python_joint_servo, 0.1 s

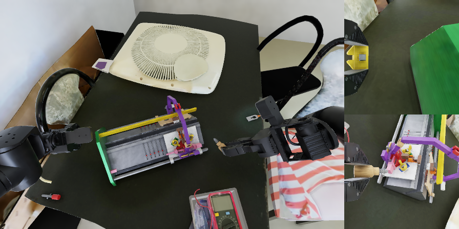R joints -26 -56 13 -121 -121 74 -37, 401 -145 144, 30 53 -79, 56 -77 -30, 23. L joints -107 71 -125 -101 11 29 -28, 572 406 61, 59 4 -80, -80 0 -59, 43. Camera 142 78 750, 57 -8 -82, -13 -99 0
right.servo_j([-0.456, -0.985, 0.232, -2.113, -2.114, 1.286, -0.650])
right.gripper.move(0.023)
left.servo_j([-1.859, 1.238, -2.182, -1.771, 0.192, 0.507, -0.492])
left.gripper.move(0.043)

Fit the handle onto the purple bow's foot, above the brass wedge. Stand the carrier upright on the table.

right.servo_j([-0.590, -1.012, 0.431, -2.096, -2.328, 1.190, -0.851])
right.gripper.move(0.000)
left.servo_j([-1.864, 1.263, -2.207, -1.835, 0.001, 0.508, -0.558])
left.gripper.move(0.000)
